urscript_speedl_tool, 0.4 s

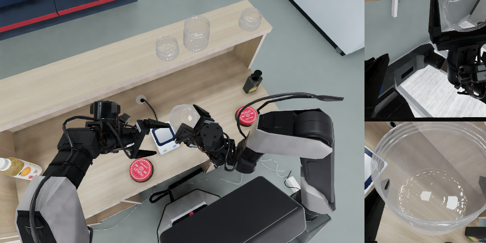R 20 618 286, -49 38 78, 47 -64 61, 97. L -74 580 199, 78 59 20, 43 -74 52, 106. Camera 846, 0 91 41, 100 0 0

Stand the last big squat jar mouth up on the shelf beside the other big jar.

speedl(in_tool([-0.014, 0.103, 0.044, -0.03, 0.05, 0.22]), a=5) # right
rq_move(120) # right
speedl(in_tool([0.018, -0.034, -0.044, 0.03, 0.26, 0.22]), a=5) # left
rq_move(0) # left
